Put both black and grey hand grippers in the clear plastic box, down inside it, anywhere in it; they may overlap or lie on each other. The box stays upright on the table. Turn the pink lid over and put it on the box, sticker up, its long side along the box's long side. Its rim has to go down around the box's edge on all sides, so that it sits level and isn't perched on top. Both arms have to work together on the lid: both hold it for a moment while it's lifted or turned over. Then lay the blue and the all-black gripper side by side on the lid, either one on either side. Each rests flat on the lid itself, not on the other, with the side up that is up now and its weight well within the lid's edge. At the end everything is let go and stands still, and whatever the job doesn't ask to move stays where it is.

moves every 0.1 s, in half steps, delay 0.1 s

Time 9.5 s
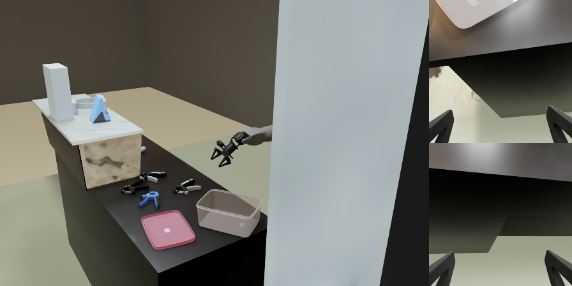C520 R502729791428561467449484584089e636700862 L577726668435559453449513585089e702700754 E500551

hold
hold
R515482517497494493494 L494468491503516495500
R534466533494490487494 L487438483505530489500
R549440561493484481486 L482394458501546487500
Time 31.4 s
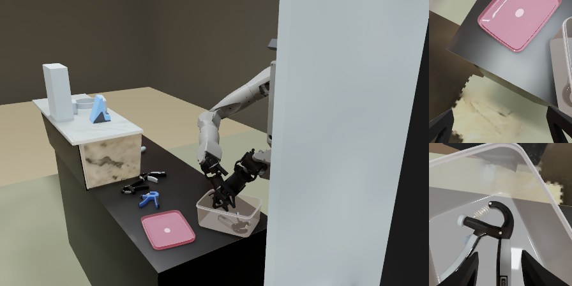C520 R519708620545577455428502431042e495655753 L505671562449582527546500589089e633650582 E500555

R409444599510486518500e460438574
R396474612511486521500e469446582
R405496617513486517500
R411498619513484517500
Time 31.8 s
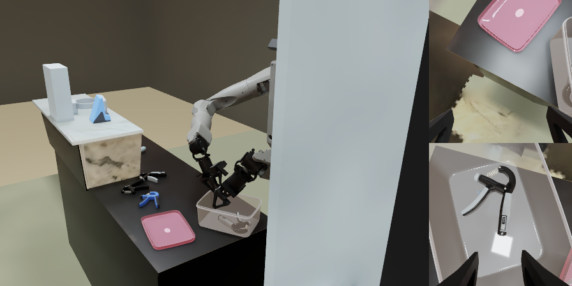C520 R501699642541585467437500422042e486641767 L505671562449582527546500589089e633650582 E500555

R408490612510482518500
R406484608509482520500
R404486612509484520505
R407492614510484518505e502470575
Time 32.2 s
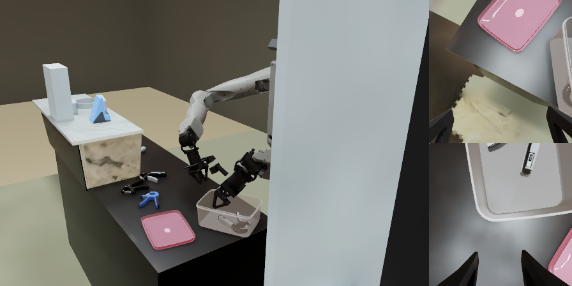C520 R486698662534591478447499415043e484633780 L505671562449582527546500589089e633650582 E500555

R409496615509484520500e508478574
R414504614509484520500
R416506618510484518500
R415502616508484517500
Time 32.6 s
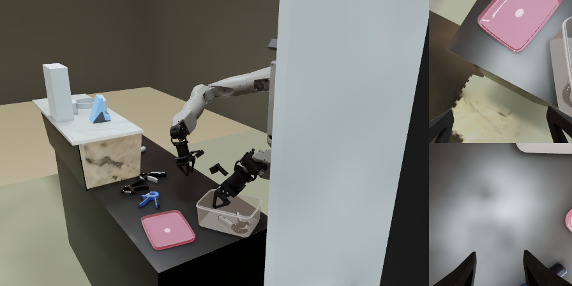C520 R468699685524596488459499409046e485628794 L505671562449582527546500589089e633650582 E500555

R410498613506484520500
R407500614506484520500
R409506618506484520500e526488564
R409508618506486520500e527492562
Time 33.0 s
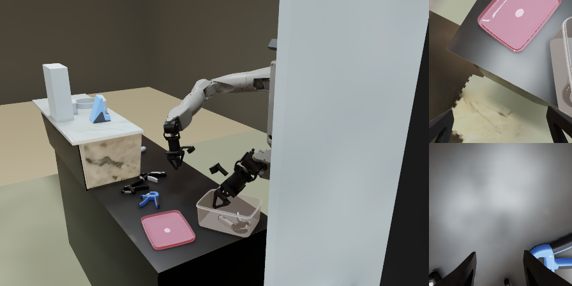C520 R451699707511599495473498404046e488622806 L505671562449582527546500589089e633650582 E500555

R418516619505486518500
R419518621505484518500
R416514618504484519505
R415510616506484520505
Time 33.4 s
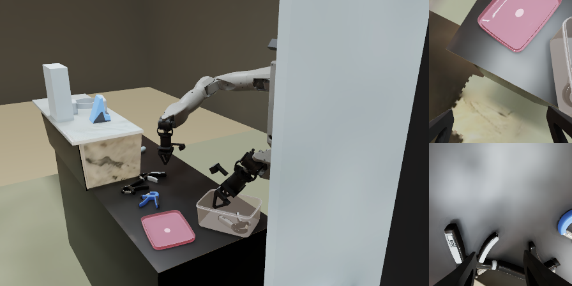C520 R433702729497600498486498401047e493620817 L505671562449582527546500589089e633650582 E500555

R428508603505488518500
R439508589504490512500
R458506563504492509500
R468504546503494507500e512504515
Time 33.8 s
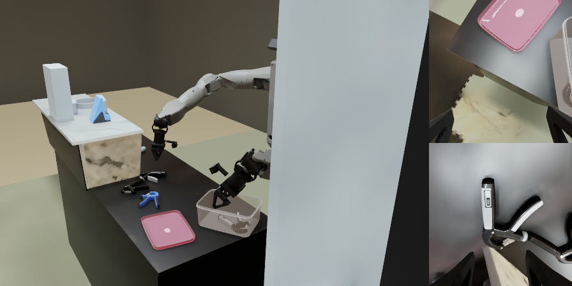C520 R419704749485599501494500400051e497618824 L505671562449582527546500589089e633650582 E500555

R489502517e507506507
R502506504
R506506502
hold
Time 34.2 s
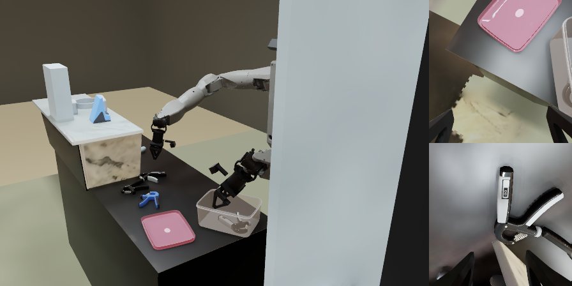C520 R417705753484599502497501400051e498619826 L505671562449582527546500589089e633650582 E500555

R499496497
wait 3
R499522497
R500546496
R503572495500502500500
R508586495501504498500
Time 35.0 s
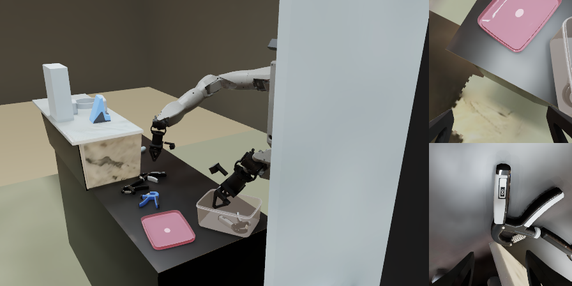C520 R416711752483599500497499400051e498621824 L505671562449582527546500589089e633650582 E500555

R507576497
R503558495
R501548498
R497542501
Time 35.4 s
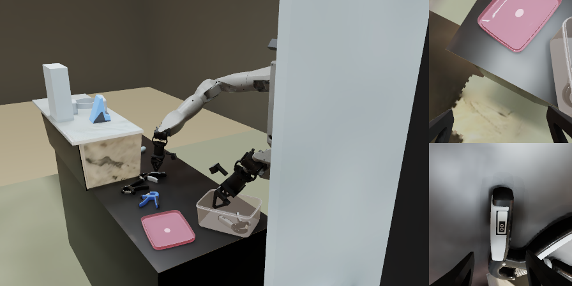C520 R417725751484599501496500400051e497626820 L505671562449582527546500589089e633650582 E500555

R499538502
R502534501
R503522502
R502508501
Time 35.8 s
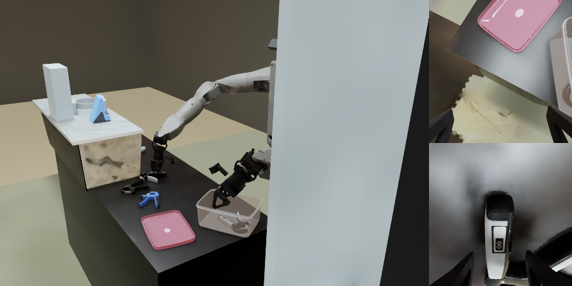C520 R417731751484599501496500400051e496628818 L505671562449582527546500589089e633650582 E500555

hold
hold
hold
R499500502502502501460
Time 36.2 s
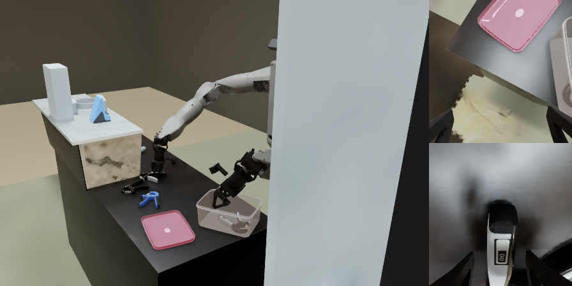C520 R417732751484599501496501400051e496629818 L505671562449582527546500589089e633650582 E500555

R499500502502500501460
R500498500500500500464
R500498500500500500479
R500500500500500500479
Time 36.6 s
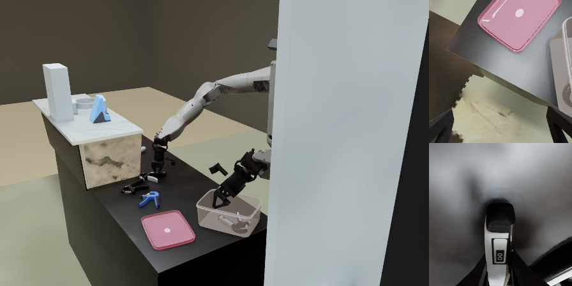C520 R417732751484599502496501400022e496629818 L505671562449582527546500589089e633650582 E500555

R502498501500500500479
R515470502
R529442506
R549404500
R553378498
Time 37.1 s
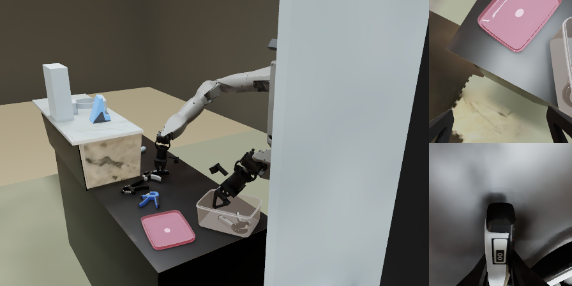C520 R424724752485599503496503400022e498625823 L505671562449582527546500589089e633650582 E500555

R564388458496504502490
R573414425496506502490
R584448392497504501490
R590462375496502500490
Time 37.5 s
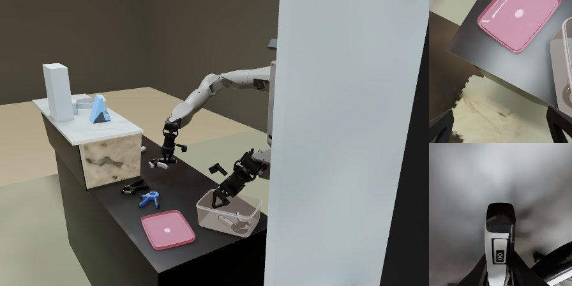C520 R435708745484599505491503400022e500620828 L505671563449582527547500588089e632650582 E500555

R582464372497502501490e476534452
R581460374496504502490e476538445
R584470378496504500490
R593480386499502497490
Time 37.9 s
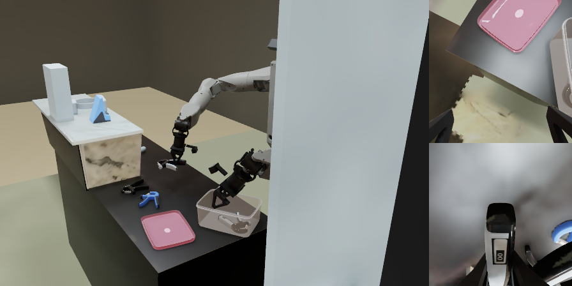C520 R451701722483598504486502401022e496625819 L505671563449582527547500588089e632650582 E500555

R587474380498504499490
R584468373497504501490
R585468372494502501490
R587472373494502501490
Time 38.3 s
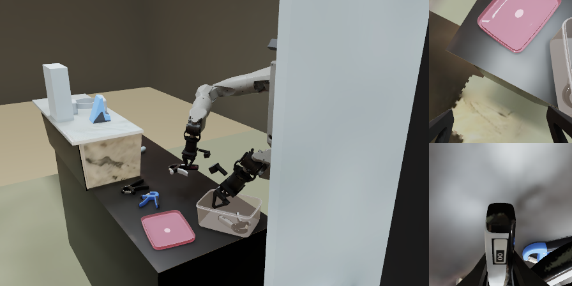C520 R471697697485599506481503402022e490633801 L505671562449582527547500588089e632650582 E500555

R586478377497502501490
R585482376499504502490
R588484371497504501490
R590484368497504501490e479494360
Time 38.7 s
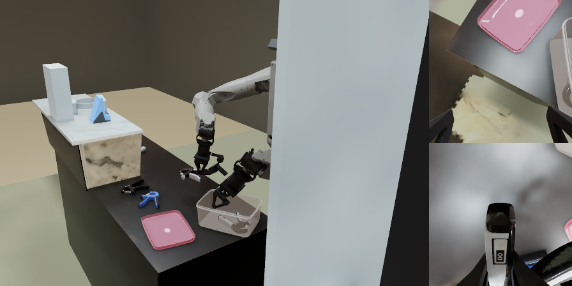C520 R487695676485599506477503403022e486637781 L505671562449582527547500588089e632650582 E500555

R594486365497504501490e483482350
R594480358498506503490e490476343
R594478354496506502490e501478336
R601484353496506502490e512478330
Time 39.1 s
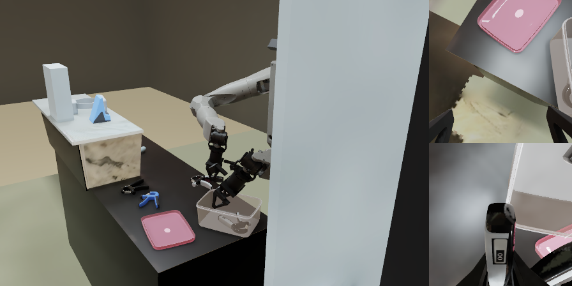C520 R501695656484599507474502404022e485637758 L505671562449582527547500588089e632650582 E500555

R599488364497506501490e520476340
R595488371e526476349
R576486394499504502490e524474378
R555486419e521474407
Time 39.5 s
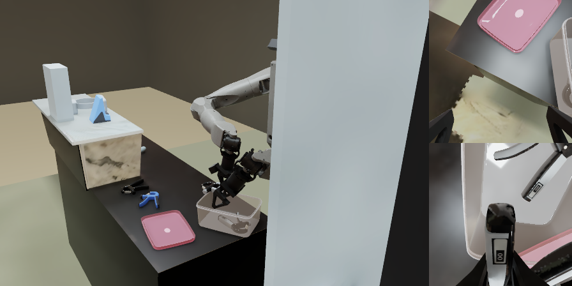C520 R513695640485599508470503405022e487635739 L505671562449582527547500588089e632650582 E500555

R529486454
R506488483
R494494501
R494496501
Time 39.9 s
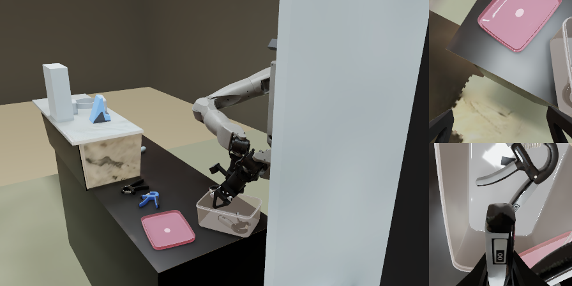C520 R519694631484598507471502404022e489632728 L505671562449582527546500589089e633650582 E500555

R497496501
R498494499
R498494499
R498496499
R498496499
R500496500
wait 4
R500524500
R500552500
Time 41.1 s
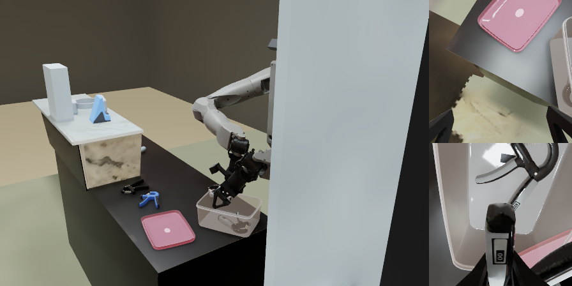C520 R519694631484598507470502405022e489633728 L505671562449582527546500589089e633650582 E500555

R501584503500502500490
R505604508
R510592506
R511572502
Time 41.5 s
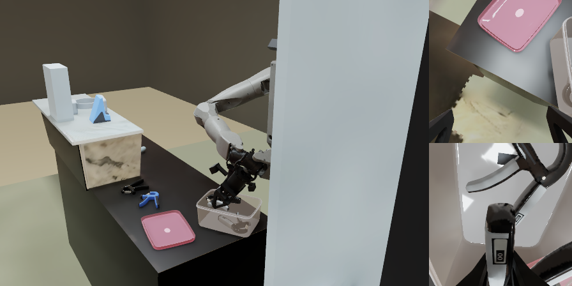C520 R517709632484598507468502405022e492640730 L505671562449582527546500589089e633650582 E500555

R504548498
R503538495
R504536498e518534505
R504536500e520536506
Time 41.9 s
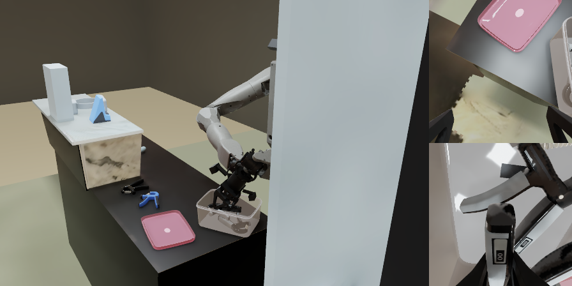C520 R517720631483598506468501405022e495646730 L505671562449582527546500589089e633650582 E500555

R509524501
R511512505
R506500499498500499523
R500494496498500499523
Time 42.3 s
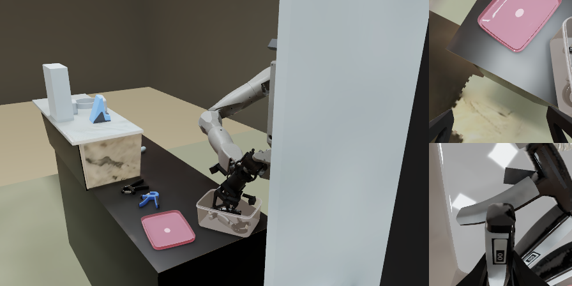C520 R518723632485599507467502405024e497650731 L505671562449582527546500589089e633650582 E500555

R502498497500498500519
R506504502
R505504503
hold
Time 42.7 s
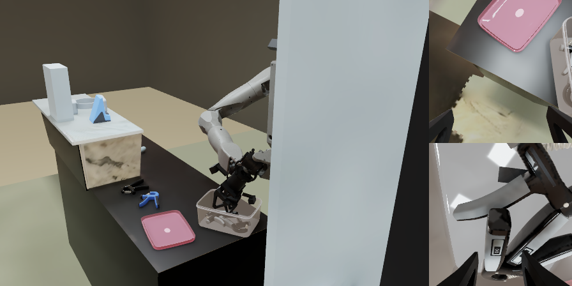C520 R518723631484599507468501405043e497650730 L505671562449582527546500589089e633650582 E500555

hold
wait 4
R500466500
R500436500
R499392497
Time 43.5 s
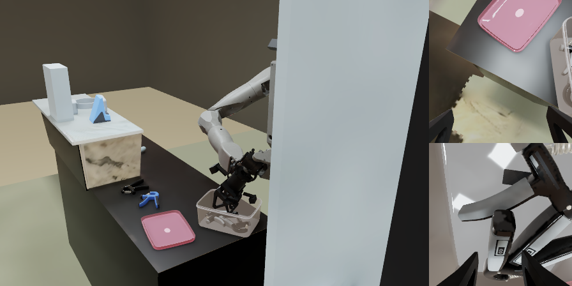C520 R519720632485599508469503405043e496648730 L505671562449582527546500589089e633650582 E500555

R490362494496502500500
R484368507483514489500
R482386524470526481500
R476434549466534471500 L476498516501484498495
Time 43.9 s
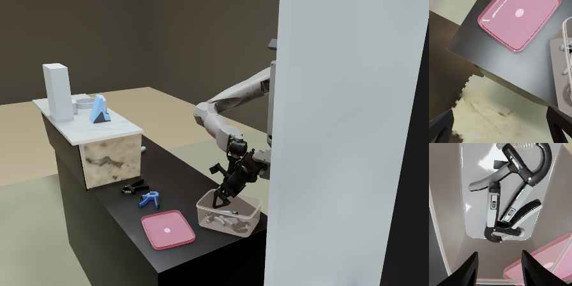C520 R518690630491599495461491408043e490641737 L505671562449582527546500589089e632651583 E500555

R479474563468536468500e495546636 L451498533499468497495
R488490561466536467500e517566638 L439490551499480502488
R494498543482522479500 L448508552502474497491
R499502523493510489500e515530540 L470510526500478496500e522348417
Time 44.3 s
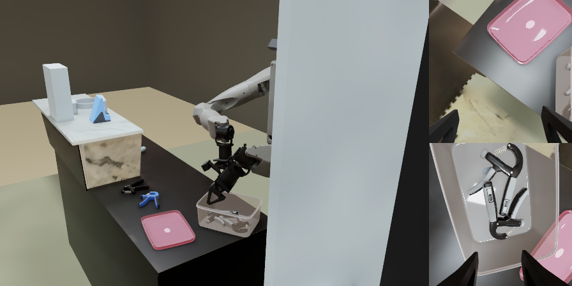C520 R513685639505597475440483421043e490648757 L495672572446582520535500594075e627651584 E500555

R502494523483514482500 L457504520499452490500e501286397
R495478530466526474500 L433512513496428488490e460304416
R488474549460536466500e573592621 L410546538499408483490e415346447
R483486565459542460505e597604634 L399596559502396475484e382402480
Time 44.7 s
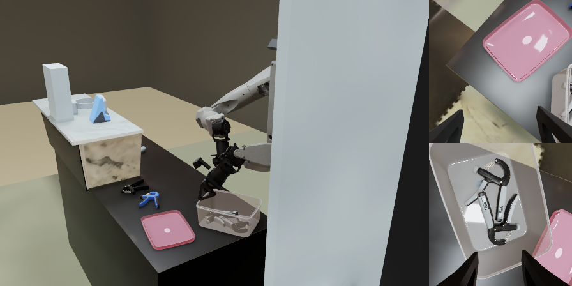C520 R512680641511591461432478430043e495655767 L486670575442580514525501597065e624642579 E500555

R483480565451548455505e620620640 L393640572503386469490e350450512
R477472571439554450500e645638646 L397672577504386464488e336484531
R471472579434562444500e673652649 L403698586504388460493e325504546
R465468589428568438500e703658651 L421692587504400460494e332500545
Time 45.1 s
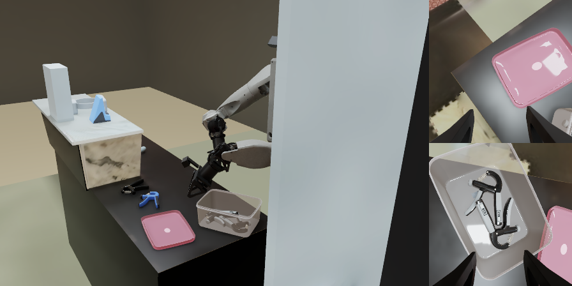C520 R511677644517582445421478443047e505664777 L474675580438579502500498600046e615637580 E500555

R456460600422574432500e734656650 L433668583504410460500e342486545
R444446607415582428500e764654640 L456628567502426463500e367470532
R432436615409590424500e793652628 L471584546499442468500e393462520
R425434623403596418500e821652610 L485550528498462477500e423460510
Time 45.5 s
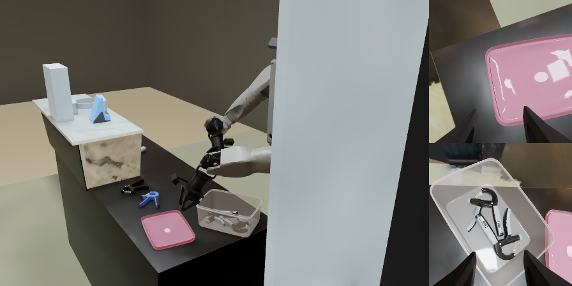C520 R511675647520571433413481454047e515674784 L467693588448585490474495596044e604638584 E500555

R417434632397602412500e850650590 L490520515497480489500e453464499
R403434642393608407500e872644566 L487488501
R389432654389614402500e892636541 L490480489
R383436660390616400505e896624519 L499494490
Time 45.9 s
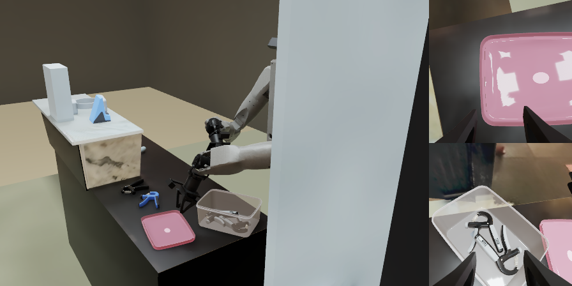C520 R510669649520553418406488469047e531683788 L465697593455588483463499593044e594633585 E500555

R376440668390618400505e896608498 L503502492e496478488
R377452666400614404500e872590490 L502506497e493472489
R380464665408606409500e843572484 L498496496
R390480657422594421500e799554486 L490482496
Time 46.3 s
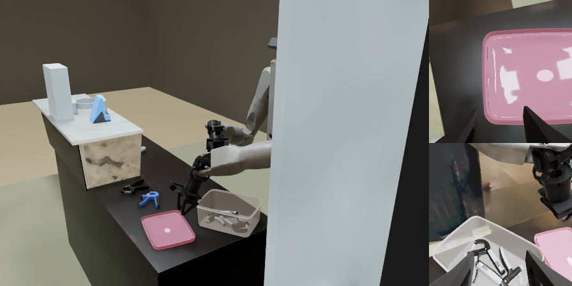C520 R506660652510525404401504491051e555693787 L465697592456588483462499593044e594630584 E500555

R403496644438582433500e752540490
R420508627451566446500e705528494 L506512501
R441514602467550458500e654516495 L506514501
R464516572480534471500e605506498 L503510502
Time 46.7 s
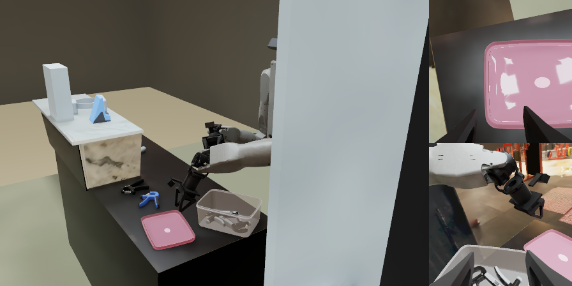C520 R495658666484503401405528516051e576698786 L465696591455588482462499593044e594629583 E500555

R491512532490514486500e555502499
R508502503
R501494498
hold
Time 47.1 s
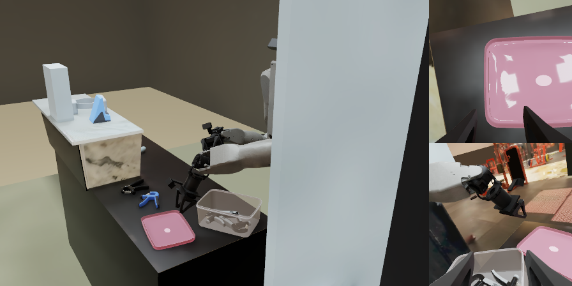C520 R494660671478500403409535521051e587698785 L465697591455588483462499592044e594629583 E500555

hold
hold
L496528491
L491552480
L489582460497496498500
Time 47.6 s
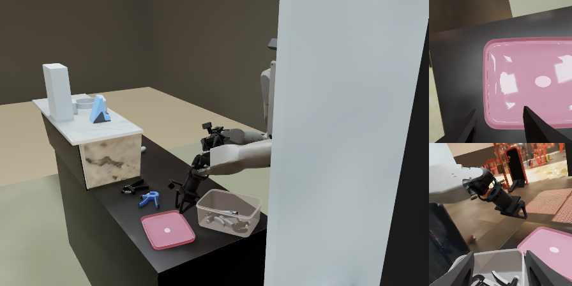C520 R494660670478500402409535521051e587698785 L464700588455587482461499592044e593631585 E500555

L488606466
L487600475
L490584482501498498500
L491558487
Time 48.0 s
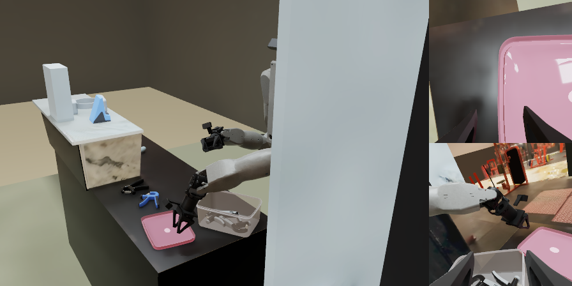C520 R494660670478500402409535521051e587698785 L462717582456588482460499592044e589636589 E500555

L493544496
L495536497e491530522
L496538502e493532522
L503544507
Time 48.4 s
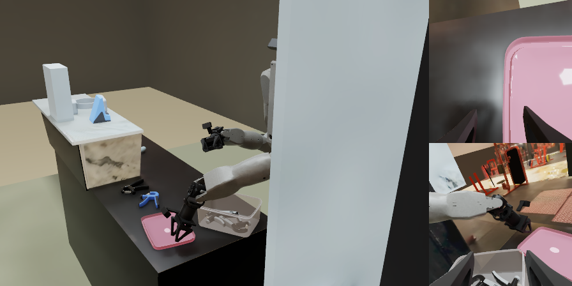C520 R494660670478500402409535521051e587698785 L460724579455587481459499591044e586640593 E500555

L509548508
L501524506
L496508502
hold
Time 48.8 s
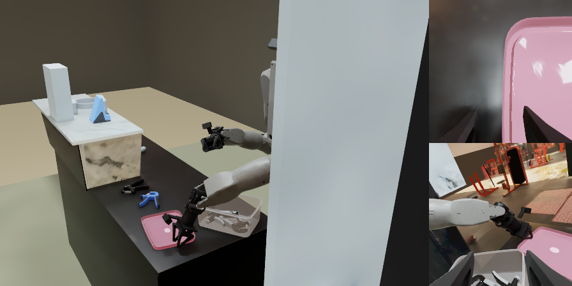C520 R494660670478500402409535521051e587698785 L462731581457588482459499591044e586643595 E500555

hold
hold
hold
L498498499500500500460
L500500500498500499460
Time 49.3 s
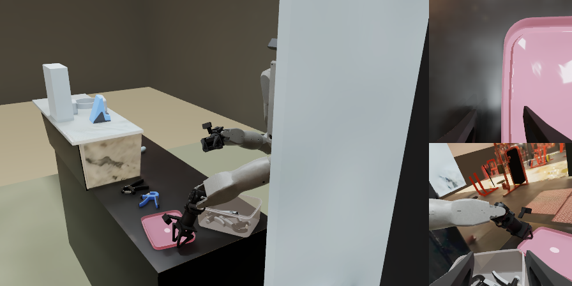C520 R494660670478500402409535521051e587698785 L461731581457588482459499591036e586643595 E500555

L500502500498500499472
L499502502500500500493
hold
hold
